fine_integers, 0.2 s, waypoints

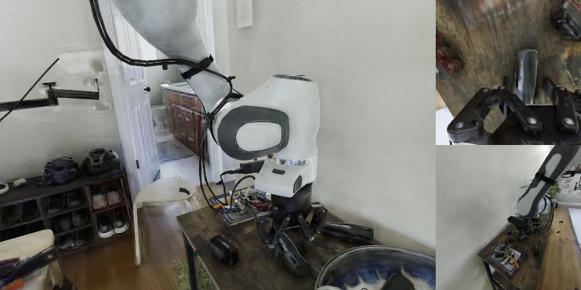R 594 -48 21, 0 0 -100, 96 -29 0, 59. Camera 296 -387 404, 39 86 -32, 90 -44 -7
59387,-4846,2107,-25168,-18773,-28,5920

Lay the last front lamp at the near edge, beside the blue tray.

59320,-4808,2142,-25214,-18768,76,1462
